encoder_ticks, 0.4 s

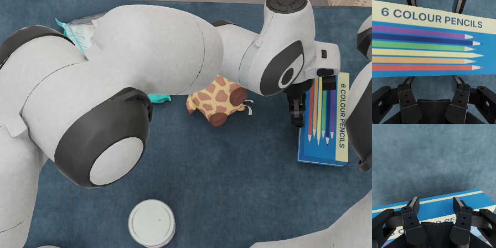R joints -8 13 -22 -141 20 131 8, 353 -422 75, -19 33 -93, -96 12 24, 55. L joints -32 39 -21 -103 -14 141 12, 370 -302 72, -26 -27 -93, -96 11 24, 56. Camera 21 -49 1027, 31 0 -95, 1 -100 0
1953,2191,1800,447,2280,3536,2134,55,1681,2491,1811,875,1889,3651,2181,56

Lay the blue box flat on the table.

1970,2129,1802,402,2258,3528,2171,55,1701,2436,1791,815,1866,3660,2191,56
